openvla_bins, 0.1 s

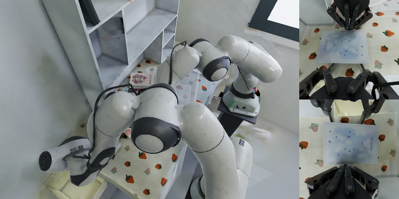R -207 214 1051, -16 62 77, -83 -50 23, 0. L -287 308 984, 25 26 93, 83 44 -35, 87. Camera 989, 0 -60 -80

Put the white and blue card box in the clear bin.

129 129 127 127 128 128 0 129 129 127 128 128 128 254
